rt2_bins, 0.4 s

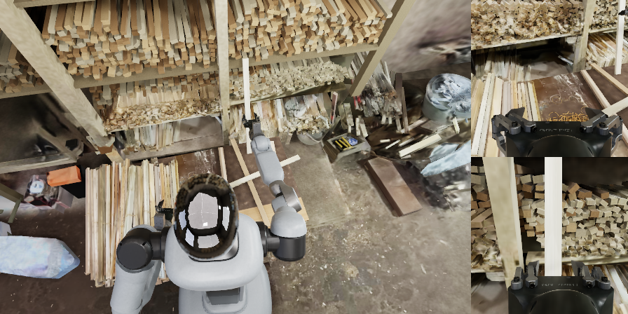R 810 -188 294, 94 10 -33, 10 -99 1, 55. L 315 225 267, 83 -11 -55, -13 -99 1, 102. Camera -174 -48 1597, 47 -3 -88, -6 -100 0

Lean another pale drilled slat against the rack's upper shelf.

0 64 120 115 123 171 88 115 128 128 128 128 128 128 0
